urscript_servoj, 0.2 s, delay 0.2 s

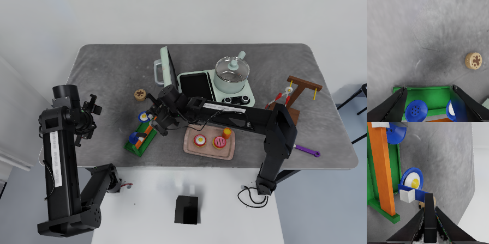R joints 60 101 79 -17 -3 -92, 253 144 173, 35 67 -66, 31 58 75, 11. L joints 13 47 64 -75 3 -59, 182 339 221, 49 10 -87, 84 -32 44, 46. Camera -177 5 860, 49 2 -87, 2 -100 -1
servoj([1.0425, 1.7671, 1.3776, -0.2931, -0.0595, -1.5979]) # right
rq_move(223) # right
servoj([0.2334, 0.8216, 1.1115, -1.3023, 0.0552, -1.0303]) # left
rq_move(123) # left

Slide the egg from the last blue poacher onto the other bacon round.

servoj([1.0632, 1.7337, 1.5005, -0.4430, -0.0216, -1.5664]) # right
rq_move(255) # right
rq_move(122) # left
